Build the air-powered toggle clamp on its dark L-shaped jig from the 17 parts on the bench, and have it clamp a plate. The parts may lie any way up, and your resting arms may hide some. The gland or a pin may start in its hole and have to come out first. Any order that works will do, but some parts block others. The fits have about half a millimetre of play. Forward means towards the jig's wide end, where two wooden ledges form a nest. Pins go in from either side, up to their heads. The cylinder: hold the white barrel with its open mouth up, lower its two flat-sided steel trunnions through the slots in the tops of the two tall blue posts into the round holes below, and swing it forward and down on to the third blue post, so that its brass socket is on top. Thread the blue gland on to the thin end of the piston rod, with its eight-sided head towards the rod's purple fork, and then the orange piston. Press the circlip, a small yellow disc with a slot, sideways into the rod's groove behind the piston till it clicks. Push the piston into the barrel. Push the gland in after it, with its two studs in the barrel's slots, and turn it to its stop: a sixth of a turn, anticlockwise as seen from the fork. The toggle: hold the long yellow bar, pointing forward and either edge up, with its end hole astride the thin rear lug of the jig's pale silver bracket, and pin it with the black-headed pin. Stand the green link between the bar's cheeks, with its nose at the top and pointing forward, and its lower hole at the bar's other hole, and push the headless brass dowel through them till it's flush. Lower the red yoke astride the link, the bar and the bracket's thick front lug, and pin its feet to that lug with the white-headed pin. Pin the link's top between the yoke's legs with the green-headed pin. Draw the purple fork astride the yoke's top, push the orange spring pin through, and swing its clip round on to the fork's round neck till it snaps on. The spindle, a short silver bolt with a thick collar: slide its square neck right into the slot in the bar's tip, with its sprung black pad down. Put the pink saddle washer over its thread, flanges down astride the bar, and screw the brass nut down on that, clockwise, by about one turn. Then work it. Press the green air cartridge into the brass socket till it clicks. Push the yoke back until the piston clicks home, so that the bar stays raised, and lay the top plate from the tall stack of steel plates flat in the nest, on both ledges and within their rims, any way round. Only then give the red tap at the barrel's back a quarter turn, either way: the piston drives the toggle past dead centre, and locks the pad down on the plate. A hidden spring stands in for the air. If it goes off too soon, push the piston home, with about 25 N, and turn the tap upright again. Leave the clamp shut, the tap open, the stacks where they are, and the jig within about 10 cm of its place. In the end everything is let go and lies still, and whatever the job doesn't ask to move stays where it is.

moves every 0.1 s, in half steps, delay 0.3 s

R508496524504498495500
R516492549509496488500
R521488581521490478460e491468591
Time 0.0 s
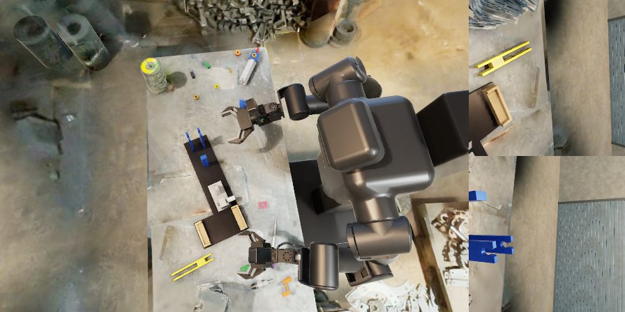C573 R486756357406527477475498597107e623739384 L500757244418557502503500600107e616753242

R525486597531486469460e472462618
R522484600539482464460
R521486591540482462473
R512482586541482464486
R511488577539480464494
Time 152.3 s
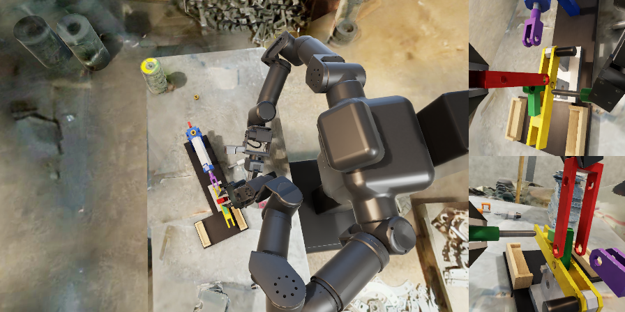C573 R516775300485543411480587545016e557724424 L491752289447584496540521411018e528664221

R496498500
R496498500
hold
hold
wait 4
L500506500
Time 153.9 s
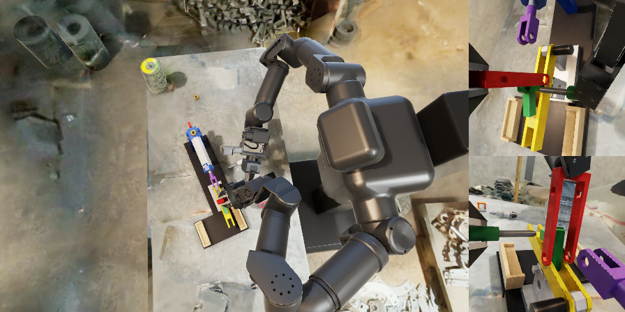C573 R513775299485543411480587546016e555725423 L491755289447585496541521411018e527666221

L500502500
L500504500
hold
hold
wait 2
L502508501
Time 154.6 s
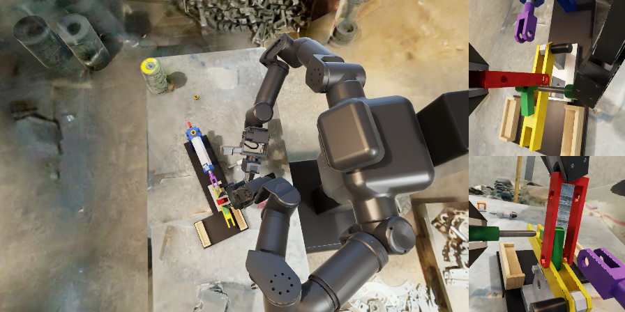C573 R513775299485543411480587546016e555725423 L491756289447585496541521411018e527666221

L504518501
L504518501
L503516499
L502516501
L503518499
L500512500
L501504498
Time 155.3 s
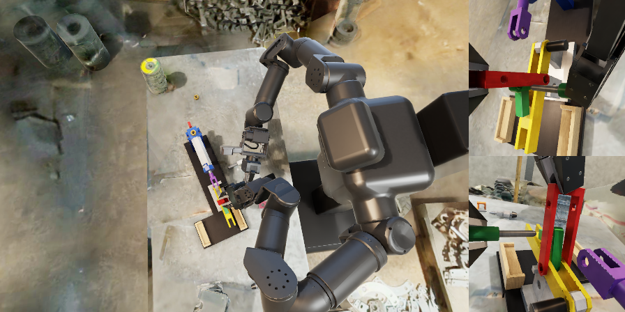C573 R513775299485543411480587546016e555725423 L491759289447585496541521411018e526668223

hold
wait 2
L502512501
L502522501
L500526500
L500526500
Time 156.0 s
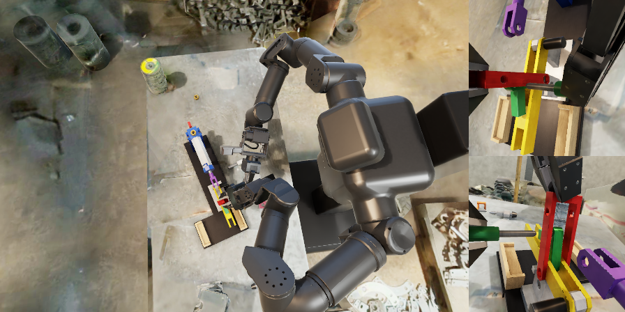C573 R513775299485543411480587546016e555725423 L491761289447585496541521411018e525670223

L500526500
L501524498
L501514498
L500506500
hold
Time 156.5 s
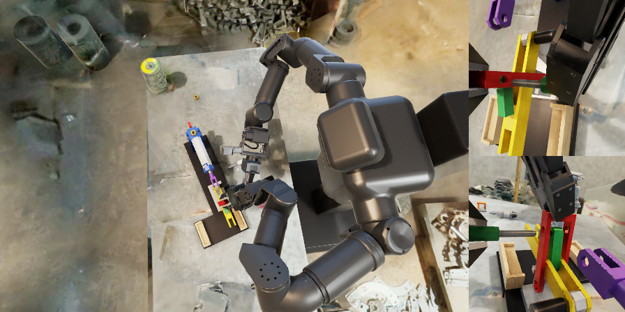C573 R513775299485543411480587546016e555725423 L491767289447585496540521411018e524673225

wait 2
R496500500501496496490
R489498500504494495490
R475498497
R474498490
R484500492
